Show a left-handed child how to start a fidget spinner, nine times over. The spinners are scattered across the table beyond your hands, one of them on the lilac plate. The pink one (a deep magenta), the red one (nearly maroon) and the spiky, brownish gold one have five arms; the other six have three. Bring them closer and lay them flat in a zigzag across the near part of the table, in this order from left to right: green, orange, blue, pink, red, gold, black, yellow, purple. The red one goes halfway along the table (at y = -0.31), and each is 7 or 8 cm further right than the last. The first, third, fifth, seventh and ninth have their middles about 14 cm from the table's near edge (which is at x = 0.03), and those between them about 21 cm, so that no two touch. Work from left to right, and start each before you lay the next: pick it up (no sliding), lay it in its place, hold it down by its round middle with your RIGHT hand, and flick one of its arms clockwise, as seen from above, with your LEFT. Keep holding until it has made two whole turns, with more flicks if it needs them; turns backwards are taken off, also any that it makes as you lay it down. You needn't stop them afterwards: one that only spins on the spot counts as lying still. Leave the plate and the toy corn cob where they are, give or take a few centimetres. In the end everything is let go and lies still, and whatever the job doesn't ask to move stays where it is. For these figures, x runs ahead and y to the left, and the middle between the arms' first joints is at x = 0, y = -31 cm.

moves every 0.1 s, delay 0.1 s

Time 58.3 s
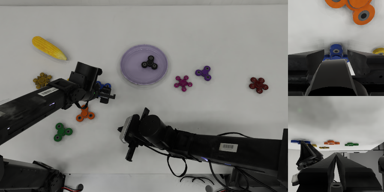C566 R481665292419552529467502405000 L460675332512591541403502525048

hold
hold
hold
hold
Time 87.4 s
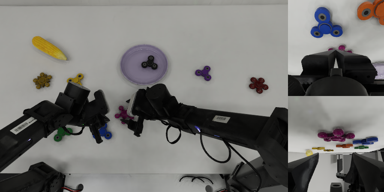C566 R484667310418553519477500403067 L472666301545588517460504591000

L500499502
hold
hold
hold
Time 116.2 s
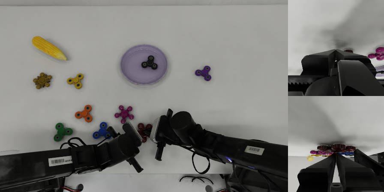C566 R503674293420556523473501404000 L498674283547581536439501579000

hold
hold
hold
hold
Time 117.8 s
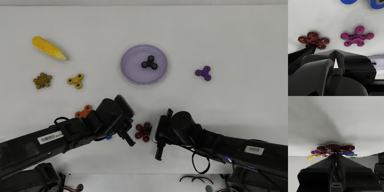C566 R503674293420556523473501404000 L492667301547581535438502579000

hold
hold
hold
hold
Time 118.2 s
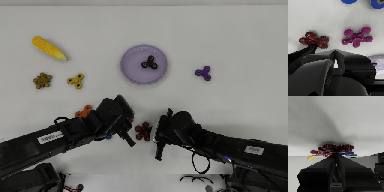C566 R503674293420556523473501404000 L493667301548581535439502579000

hold
hold
hold
hold
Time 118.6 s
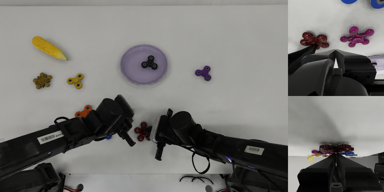C566 R503674293420556523473501404000 L493667301548581535439502579000

hold
hold
hold
hold
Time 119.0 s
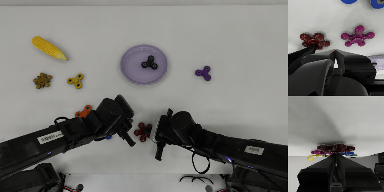C566 R503674293420556523473501404000 L493667301548581535439502579000

hold
hold
hold
hold
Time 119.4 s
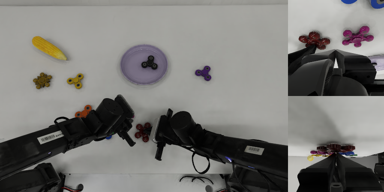C566 R503674293420556523473501404000 L493667301548581535439502579000

hold
hold
hold
hold
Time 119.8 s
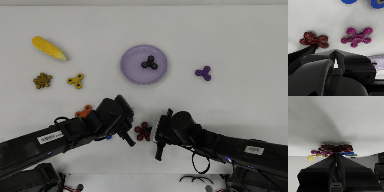C566 R503674293420556523473501404000 L493667301548581535439502579000

hold
hold
hold
hold
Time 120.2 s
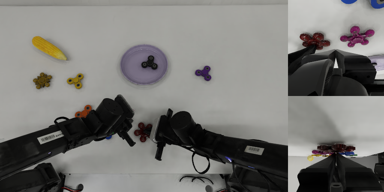C566 R503674293420556523473501404000 L493667301548581535439502579000

hold
hold
hold
hold
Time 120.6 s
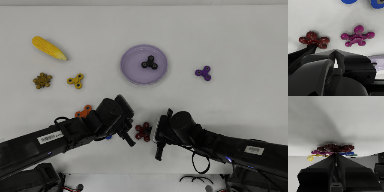C566 R503674293420556523473501404000 L493667301548581535439502579000

hold
hold
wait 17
L492496504500496500540
L484491507500493500540
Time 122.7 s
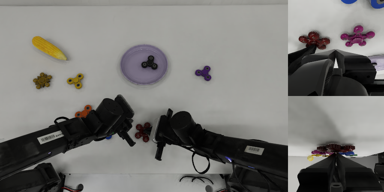C566 R503674293420556523473501404000 L492667301548581535439502579005

R495489502 L463492515500485501540
R490478505 L447496521499478502540
R505473511501505501500 L435501525498473503538
R518469517502509504500 L432503525497472502523
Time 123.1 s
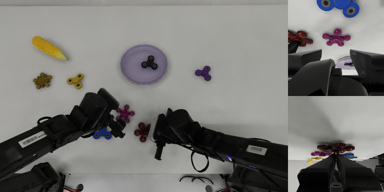C566 R504673293424561522472500404000 L478663307539581544424502565066

R540474526503517504500 L431503525497472502507
R555482530503521503500 L431503524497472501500
R560486531503523503500 L433503524497473501500
R556485531504521503500 L434502524498474501500
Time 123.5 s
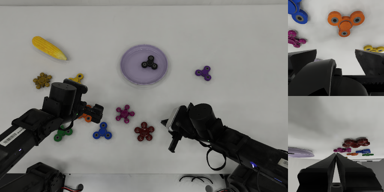C566 R522669301431562538451500413000 L452664317519583553405502531081

R540484524504515504500 L434500526498474500500
R526484518505509504500 L434499527499473500500
R509484512506503504500 L438499526499475500500
R499484509506500504500 L441499525499476500500
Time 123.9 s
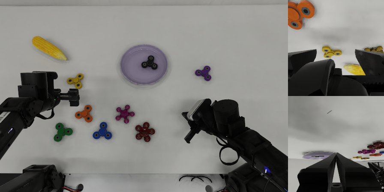C566 R538669307441563550434499425000 L426664326500585553400502496081

R494484508506499504500 L455500518500481500500
R494484508506499504500 L469502512500486500500
R494483509507499504500 L485501506500493500500
R494483509507499505500 L493500503501497501500
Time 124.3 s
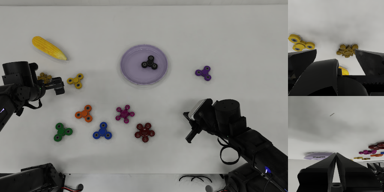C566 R539669307441563550434499425000 L411665332489586550403502475081

R495485508506500504500 L498499501
R497491505504500502500 L498499501
R499496502
R500498501
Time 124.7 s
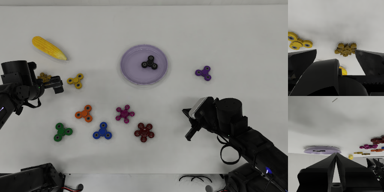C566 R538665309439559553435501424000 L411665333488585551403502474081

hold
hold
hold
hold
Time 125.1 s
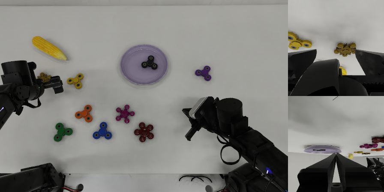C566 R538665309439558554435501424000 L410665333487585551404501474081

hold
hold
hold
hold
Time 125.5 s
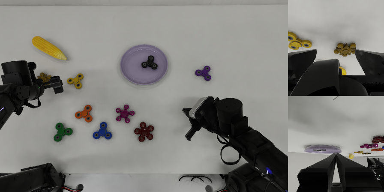C566 R538665309439558554434501425000 L410665333487585551404501474081

hold
L494502506498500499500
L487505512496500499500
L479509521494500498500
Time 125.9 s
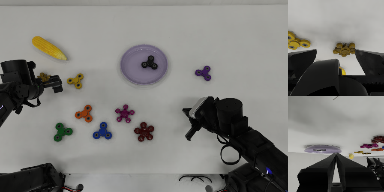C566 R538665309439558554434501425000 L409665334487586550404501472081

L475513526492501497500
L481518520493502498500
L489520511495502499500
L497517504498502499500
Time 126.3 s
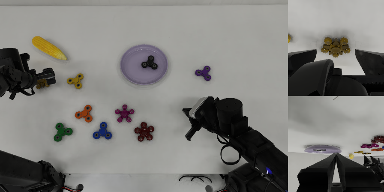C566 R538665309439558554434501425000 L400671342488590542404501471081

L500512504
L501506502
L501504501
L501502501
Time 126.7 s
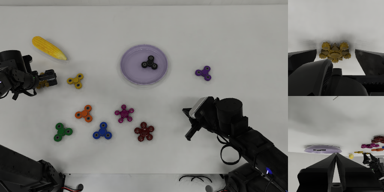C566 R538665309439558554434501425000 L399674343489590542404501472081

L501502500
hold
hold
hold
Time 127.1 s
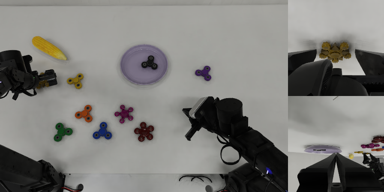C566 R538665309439558554434501425000 L399675343489590542404501472081

hold
hold
hold
hold
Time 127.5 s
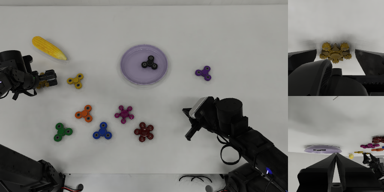C566 R538665309439558554434501425000 L400675343490590542404502473081

hold
hold
L500500500500500500463
L500500500500500500463
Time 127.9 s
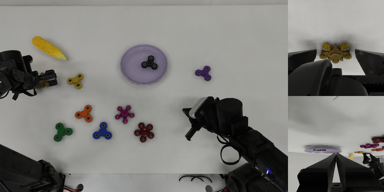C566 R538665309439558554434501425000 L400675343490590542404502473075

L500500500500500500476
L500500500500500500485
L500500500500500500485
L500500500500500500485
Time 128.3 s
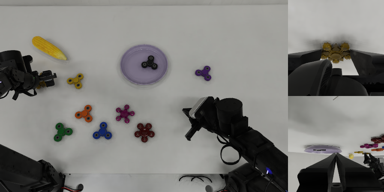C566 R538665309439558554434501425000 L400675343490590542404502473060

L501488500
L501476500
L520465495500508500490
L540462489500515500490
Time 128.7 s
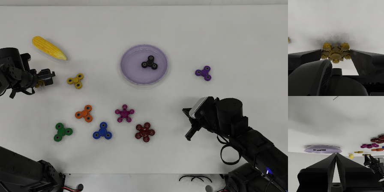C566 R538665309439558554434501425000 L401668342490590542403501475060

L561476482500523500490
L569489479500526500490
L573499477499528500490
L573499478499528499490
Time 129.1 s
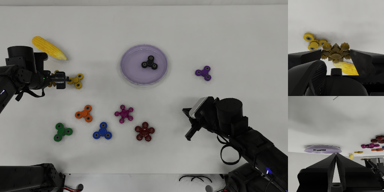C566 R538665309439558554434501425000 L423662336502590543400501503060

L572498478500528499490
L572498478501527500490
L573498478501527500490
L572498479501527500490
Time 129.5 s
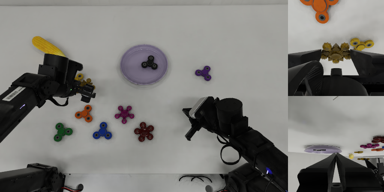C566 R538665309439558554434501425000 L451662328518591538408502539060

L571498480501527500490
L571496481501527499490
L572495481501527499490
L574496480501527499490
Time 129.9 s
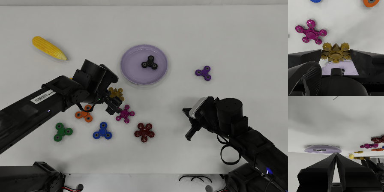C566 R538665309439558554434501425000 L478663320530591529428502569060

L573497479501527499490
L572497479501528499490
L568505480501526499490
L564514480500525499490
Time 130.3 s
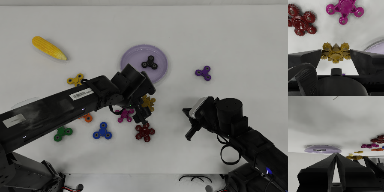C566 R538665309439558554434501425000 L506663313539591517457502590060

L540523487500516499490
L520526495500508498490
L506520501
L504515501
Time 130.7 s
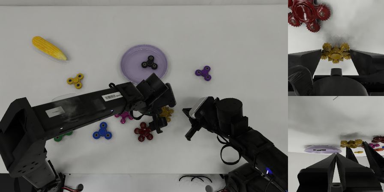C566 R538665309439558554434501425000 L519672309541591508474503597060

L503506501
L503501500
L502499500
L502499500
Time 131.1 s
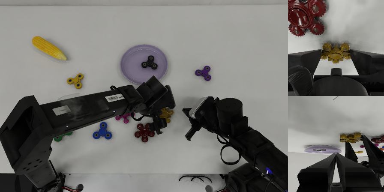C566 R538665309439558554434501425000 L519675309541591509475502597060

L502499499
L502499499
hold
hold
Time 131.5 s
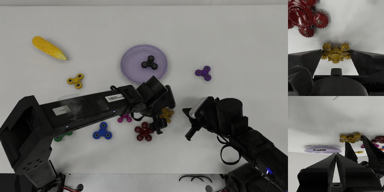C566 R538665309439558554434501425000 L520675309542590509475503597060

hold
L500500500500500500516
L500500500500500500516
L500500500500500500512
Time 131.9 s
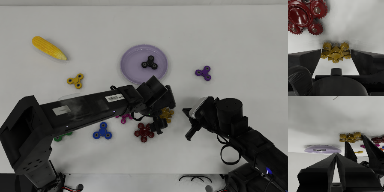C566 R538665309439558554434501425000 L520675309542590508475503597067

hold
hold
hold
hold
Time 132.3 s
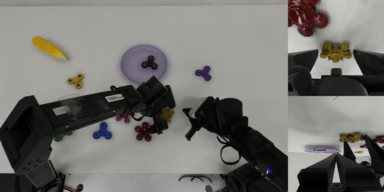C566 R538665309439558554434501425000 L520674309542590508475503597074

R491501501 L499488500500501500500
R483501501 L498476499500502500500
R472501502 L488475497501517498500
R464500504 L479482495501530496500
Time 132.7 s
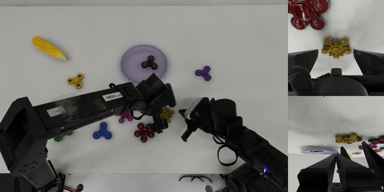C566 R532666309439560552436501423000 L519668309544589506481502598074

R470501505 L478493494500531497500
R480502505501502502500 L483499492500526498500
R491501504 L492500493500515499500
R496498503 L498499496500507499500
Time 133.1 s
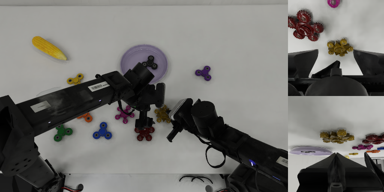C566 R523668309439559552436501424000 L513666308547588493510503599074

R499498503 L500499498
R500498502
R500498502
R500498502
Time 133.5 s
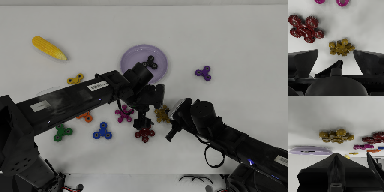C566 R522668309438559553435501424000 L513666307547588492513502599074

hold
hold
hold
hold
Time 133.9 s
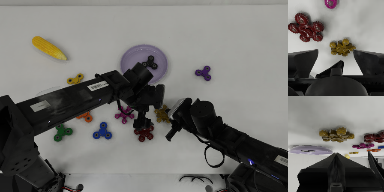C566 R522667309438558553435501424000 L513666307547588491514503599074

hold
hold
hold
hold
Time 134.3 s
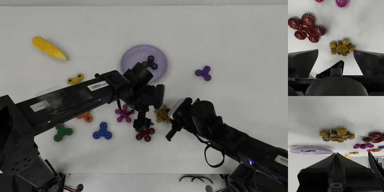C566 R522667310438558553435501424000 L513666307547588491514503599074

hold
hold
hold
hold
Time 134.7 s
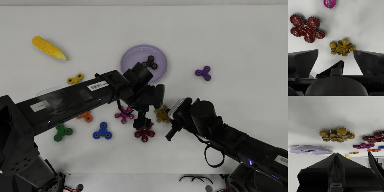C566 R522667310438558553435501424000 L513666307547588491514503599074

hold
hold
hold
hold
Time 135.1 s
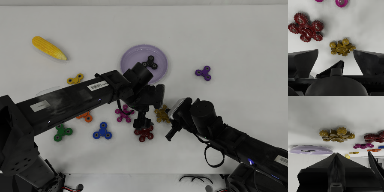C566 R522667310438558553435501424000 L513666307547588491514503599074

hold
hold
hold
hold
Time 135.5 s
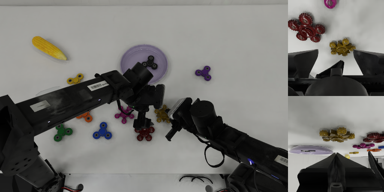C566 R522667310438558553435501424000 L513666307547588491514503599074

hold
hold
hold
hold
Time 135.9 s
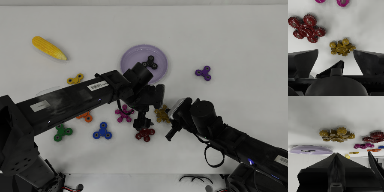C566 R522667310438558553435501424000 L513666307547588491514503599074

hold
hold
hold
hold
